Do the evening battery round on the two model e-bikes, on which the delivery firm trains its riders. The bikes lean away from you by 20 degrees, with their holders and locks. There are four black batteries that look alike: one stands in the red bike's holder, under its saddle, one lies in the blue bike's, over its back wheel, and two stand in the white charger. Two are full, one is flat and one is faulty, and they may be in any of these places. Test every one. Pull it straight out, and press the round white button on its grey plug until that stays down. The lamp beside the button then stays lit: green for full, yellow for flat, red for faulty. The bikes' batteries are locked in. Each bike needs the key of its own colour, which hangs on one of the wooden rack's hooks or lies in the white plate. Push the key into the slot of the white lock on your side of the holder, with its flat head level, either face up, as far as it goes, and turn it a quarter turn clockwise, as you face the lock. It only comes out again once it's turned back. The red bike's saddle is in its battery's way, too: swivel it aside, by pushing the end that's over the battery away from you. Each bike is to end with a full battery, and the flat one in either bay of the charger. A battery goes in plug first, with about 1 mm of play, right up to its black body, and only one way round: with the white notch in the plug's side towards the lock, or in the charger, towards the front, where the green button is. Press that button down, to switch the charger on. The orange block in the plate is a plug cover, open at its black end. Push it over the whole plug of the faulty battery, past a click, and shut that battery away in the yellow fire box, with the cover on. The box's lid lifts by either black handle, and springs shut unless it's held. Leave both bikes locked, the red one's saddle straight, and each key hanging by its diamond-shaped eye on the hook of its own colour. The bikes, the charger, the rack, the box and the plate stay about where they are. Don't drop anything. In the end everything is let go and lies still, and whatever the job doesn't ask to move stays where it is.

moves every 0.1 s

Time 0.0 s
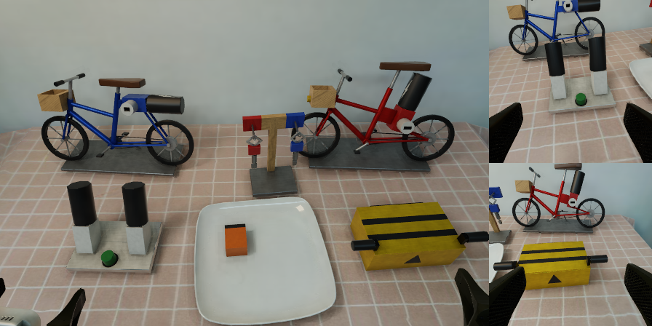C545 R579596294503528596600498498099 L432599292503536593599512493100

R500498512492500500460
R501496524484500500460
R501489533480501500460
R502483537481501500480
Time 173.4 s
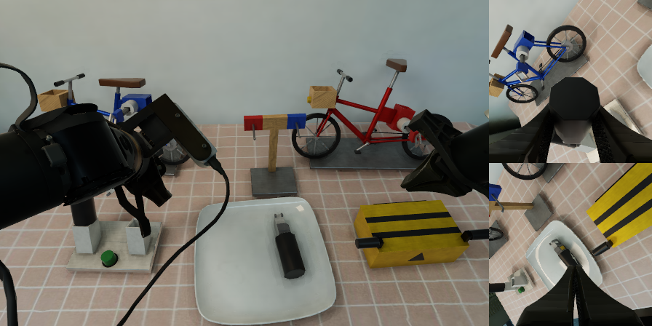C545 R552580320464586535572550451000 L459581333483568572560565453036

R469485512512477500500 L503485490506515522490
R468485511512477500500 L503486490506515522490
R468484510513477500500 L503487490506515522490
R468483510513477500500 L503486490506515521490
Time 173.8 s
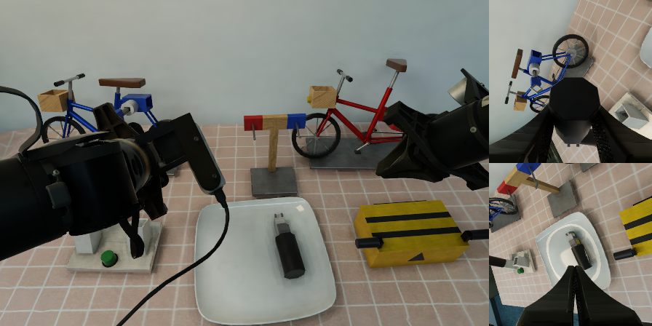C545 R543576322455582535581554477000 L462577330483560578536578448036

R468483509514477501500 L503486490506515522490
R467483508514478501500 L503486490506515522490
R467483506514478501500 L503487490507515522490
R467483506514478501500 L503488490507515521490
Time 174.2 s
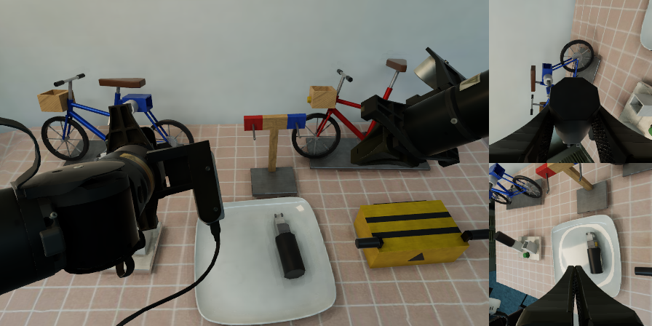C545 R533571324446577534583556505000 L465574327485553584509585448036

R467483505515478501500 L503488490507515521490
R467482504515479502500 L504488490507515521490
R466482503516479502500 L504488490507515521490
R466481502516480502500 L504488491507515522490
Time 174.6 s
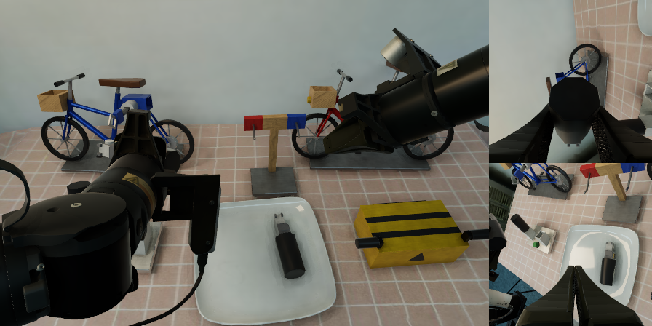C545 R524567324437571532578554533000 L467572324490546588482586453036

R466481502516480502500 L503489491507515522490
R467481500517480502500 L503489491507515522490
R467481499517480503500 L503489491508515521490
R467481498517480503500 L504490491508515521490
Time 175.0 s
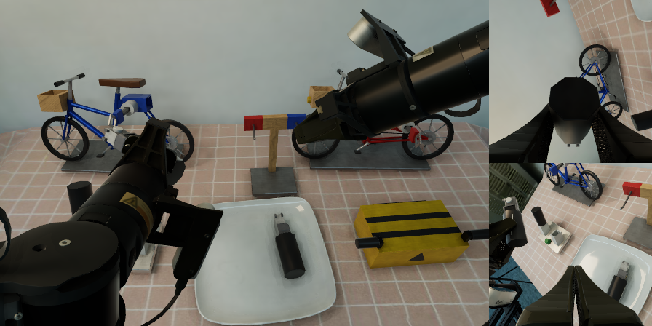C545 R515562324430566529568548555000 L470570322496541591459583461036

R467481498517481503500 L504490491508515521490
R467481497518481504500 L504491491507515521490
R467481496518481504500 L504491491507515521490
R468480495518482504500 L505492490508516521490
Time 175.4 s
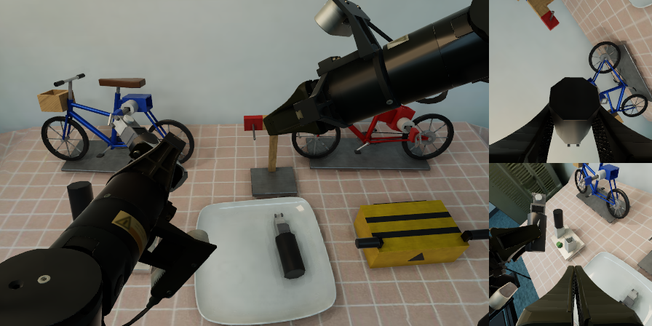C545 R506557323423559524553538576000 L472568319504536593437574474036

R468480493518482504500 L507493490508516521490
R470481493518483505500 L507494491507516520490
R472483494516485505500 L507494492507514518490
R477485496513488504500 L506495493506512515490
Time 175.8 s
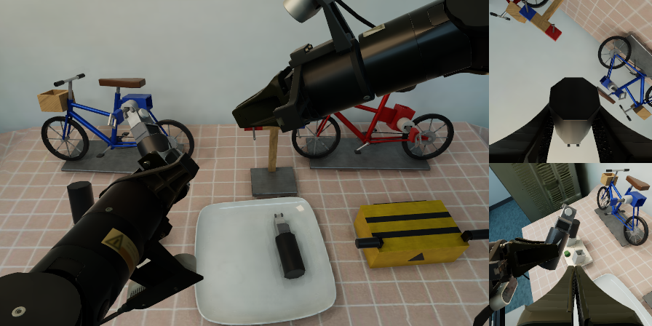C545 R496551320416551518534523591000 L474567316513532594419558491036

R484490498508493503500 L506496492506513515490
R491494499504497502500 L507496491507515517490
R494496500 L505496493506512514490
R495497501 L505497494506511513490
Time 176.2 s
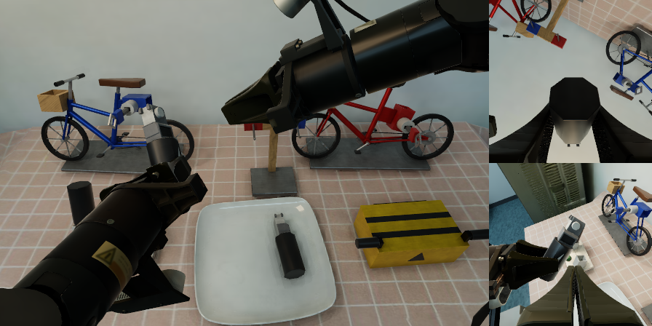C545 R494550319415549517530519593000 L476567314520531593411546504036

R495497501 L505497493505511513490
R496497501 L505497493505511513490
R497498501 L506497493506512514490
R498498501 L505498493506512514490
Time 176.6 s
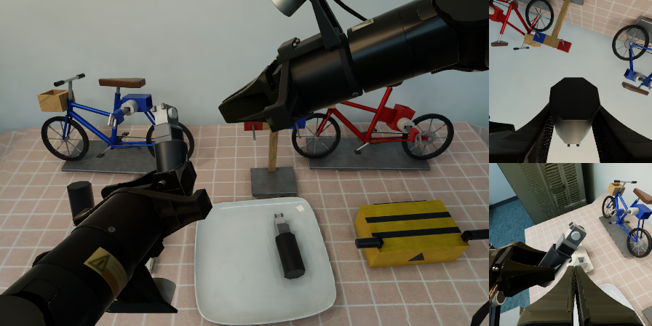C545 R493550320414548517530519594000 L478566312526531591407534515036

L505499493506511514490
L503498495505508510490
L502498497504505505490
L500498498503503502490
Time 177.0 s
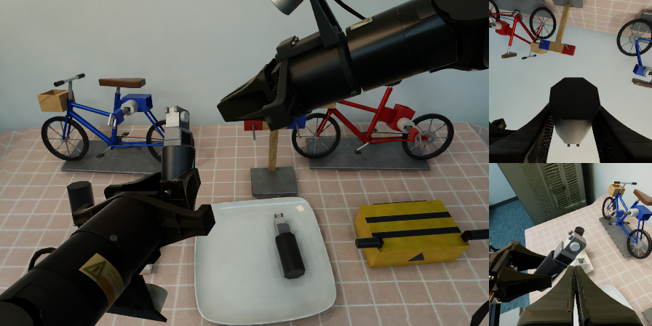C545 R493549320414548517529519594000 L479567311530532590406525523036

L500498498502502501490
L499497499502501501490
L499497499502501501490
L499498499
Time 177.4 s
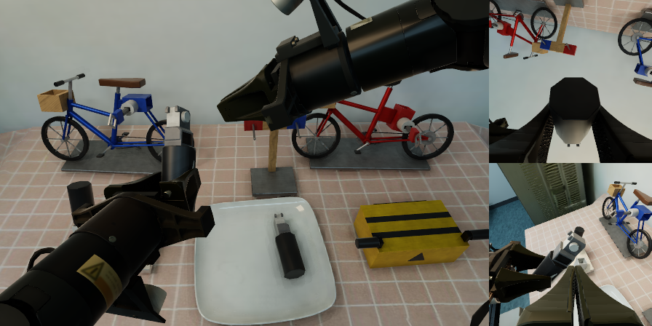C545 R493549320414548517529519594000 L479566310531531590406525524036

hold
hold
hold
hold
R489504501
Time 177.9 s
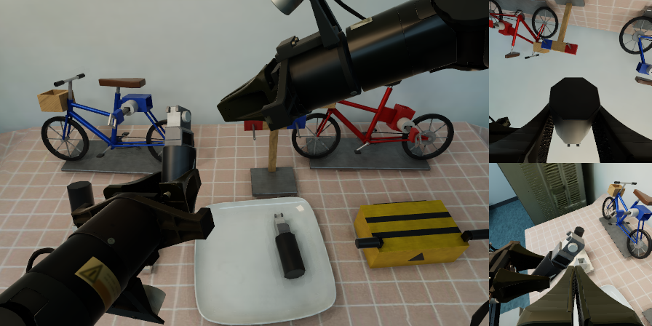C545 R493549320414548517529519594000 L480566310532531590406524525036

R479509503
R474511504500501499500
R476512505
R482510505
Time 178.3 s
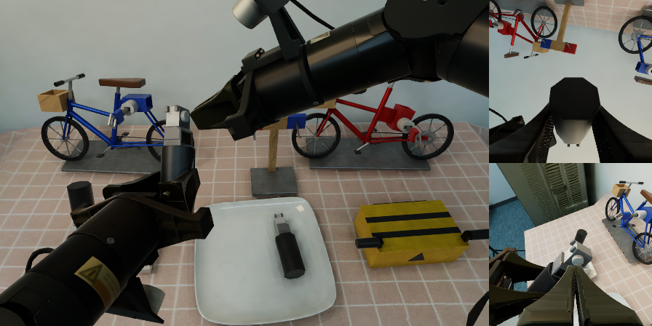C545 R485553320414548517529519594000 L479566310531531590406524524036

R486508505
R488507504
R489507504
R493507504 L503499499
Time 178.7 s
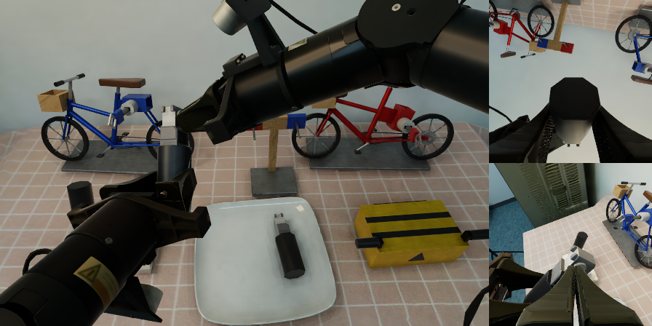C545 R481554321414548517529519594000 L478566311529531591405523523036

R496506503 L504499499
R498506503 L504499499
R499506502 L504499499
R510500500 L504499499
R518496498 L504499499
R523493496 L504499499
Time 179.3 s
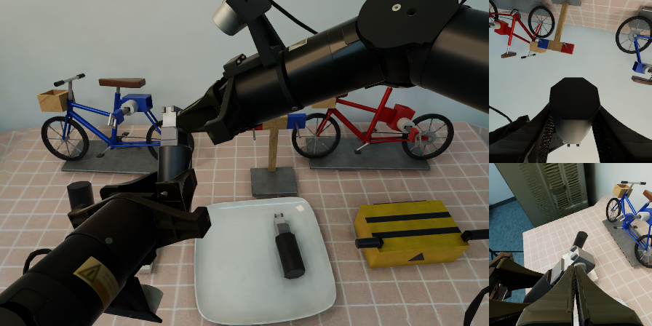C545 R482554321414548517529519594000 L479566310531531590406524524036

R520493496 L502499500
R519491497 L498499501
R518491496 L495499502
R517493494 L495499502
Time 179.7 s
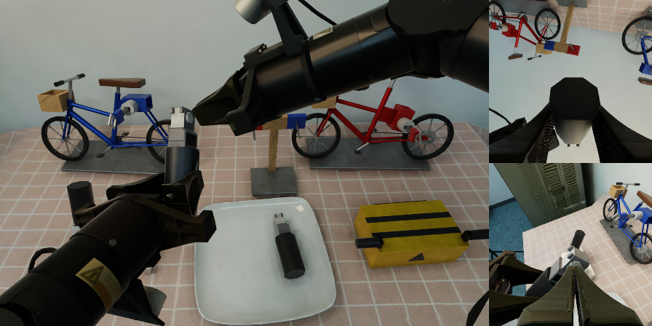C545 R486552321414548518530519593000 L480566310533531589407524527036

R516494494 L495500502
R514495494 L496500501
R514495494 L497500501
R513495494
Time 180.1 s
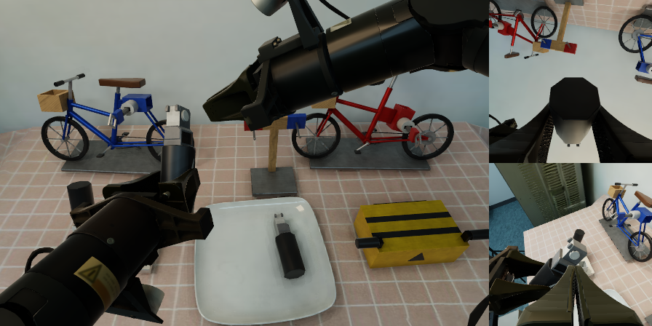C545 R490549320414548518530519593000 L479566310531530590406523525036

R513495494
R511497495
R508498495
R506499496
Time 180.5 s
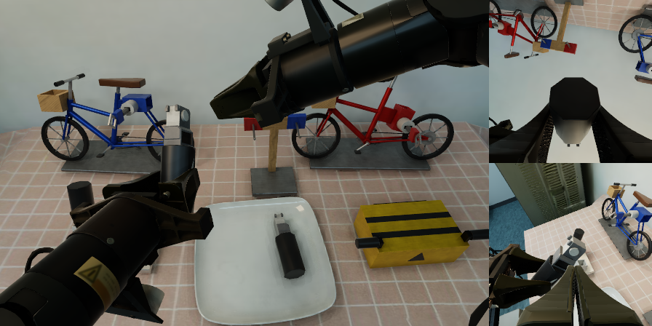C545 R491549320414548518530519593000 L479566310531530590406523525036

R505499496
R505499496
R505499496
R504499497
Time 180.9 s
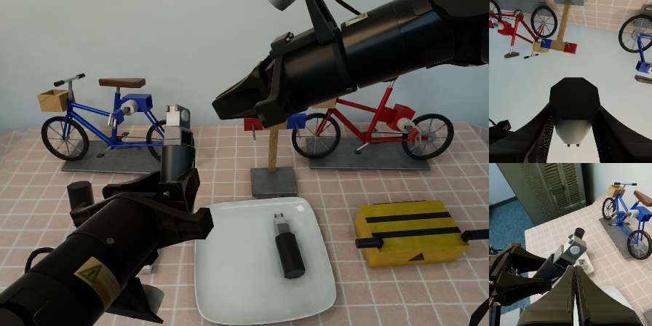C545 R492548319414548518530519593000 L479566310531530590406523525036

R503500498
R502500499
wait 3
R489506503
R481510505
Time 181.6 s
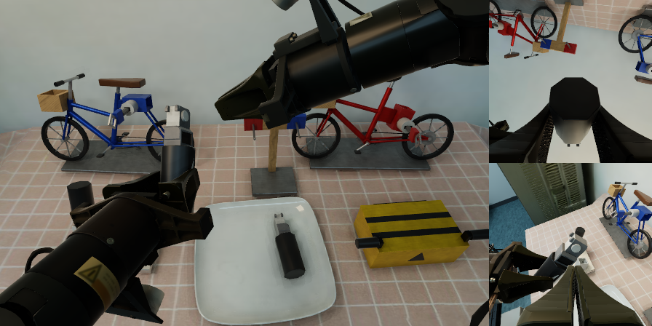C545 R492549319414549517530519594000 L479566310531531590406523525036

R480511506
R479511508500501499500
R480509508
R482507508
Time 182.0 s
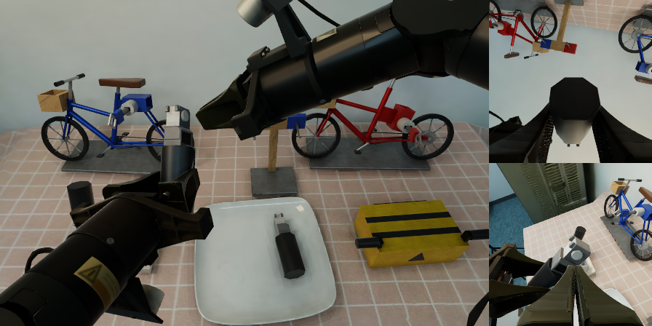C545 R486553320415550517530519594000 L479566310531531590406523525036

R484506506
R486505506
R487504506
R488503505
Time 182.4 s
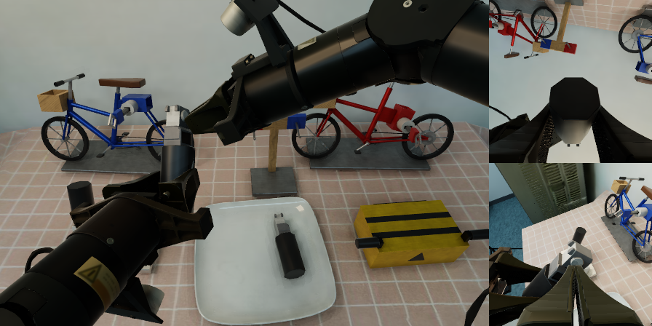C545 R483554321415550517530519594000 L479566310531531590406523525036

R488503505
R488504505
R488504504 L502500499
R490504504 L503500499
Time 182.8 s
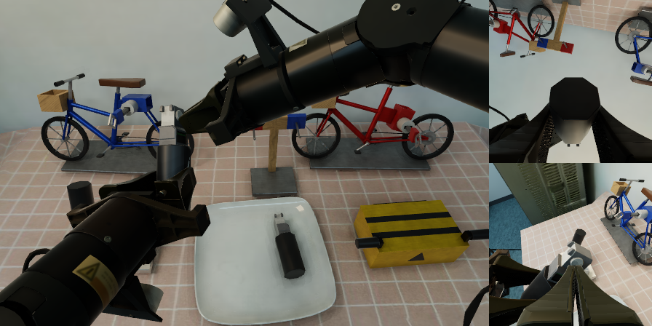C545 R481555322415550518530518594000 L478566311529531591406525522036

R492503503 L504500499
R493503503 L504500499
R493504503 L504500499
R493504502 L503500499
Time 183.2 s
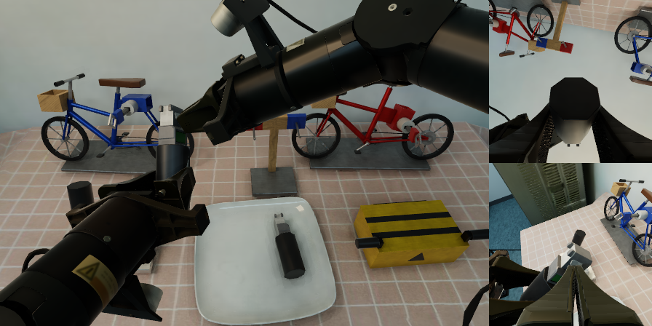C545 R481555322415550518530518594000 L478566311529531591406525522036

R495503502 L503500499
R496503502 L504500498501503501490
R497503501 L505500498501503501490
R498502501 L506499498501503501490
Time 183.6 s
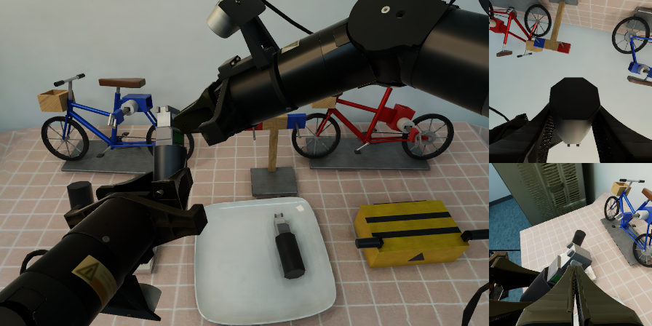C545 R480555322415550518530518594000 L477567311528531591405524521036

R499501501 L506498498501503501490
L506498498501503501490
R512494498 L506498498501503501490
R525487495 L506498498501503501490
R529485494 L505498498501503501490
R536484493501500498500 L506514503494501503490
